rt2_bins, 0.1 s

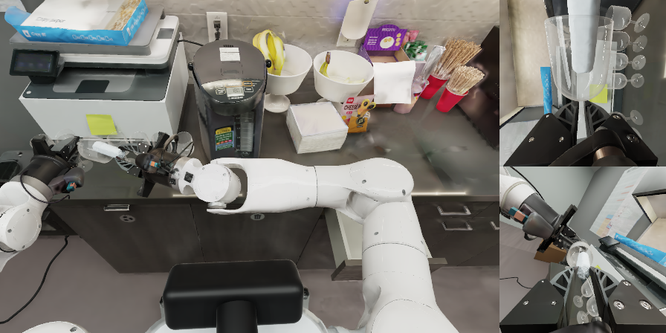R 434 264 249, 43 90 -10, 80 -32 51, 13. L 475 382 243, 97 -11 -22, -22 0 -98, 7. Camera -5 1 756, 61 -6 -79, -5 -100 4

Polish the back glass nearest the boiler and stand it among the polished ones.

0 128 128 128 148 169 126 255 128 128 128 128 128 128 255
